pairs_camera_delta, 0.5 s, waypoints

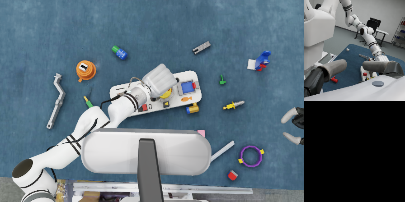R 348 71 829, -99 16 -5, -15 -98 -12, 25, tips -1 94 124, -16 116 150, -14 79 81, -30 80 71, -46 83 61. L 40 -33 1074, 21 35 91, 72 -68 10, 52, tips 2 84 132, 19 132 150, 18 80 82, 34 81 71, 54 79 71. Camera 1120, 0 -15 -99

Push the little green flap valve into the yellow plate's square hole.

R: position x=+0 y=+0 z=+0 grip=+5 thumb thumb_x=+0 thumb_y=+0 thumb_z=+0 index index_x=+0 index_y=+0 index_z=+0 little little_x=+0 little_y=+0 little_z=+0 | L: position x=+0 y=+1 z=+6 rotation rx=+0.1 ry=+0.3 rz=+0.0 grip=-46 thumb thumb_x=+0 thumb_y=+0 thumb_z=+0 index index_x=+0 index_y=+0 index_z=+0
